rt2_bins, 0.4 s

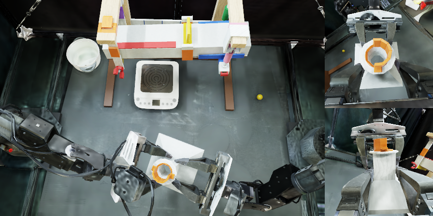R -109 -6 225, 21 96 17, 87 -26 43, 42. L -105 24 222, -2 -85 -53, -87 27 -40, 59. Camera -183 23 836, 36 2 -93, 5 -100 0

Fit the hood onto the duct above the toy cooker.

0 128 128 129 128 128 128 136 129 144 138 128 129 128 0
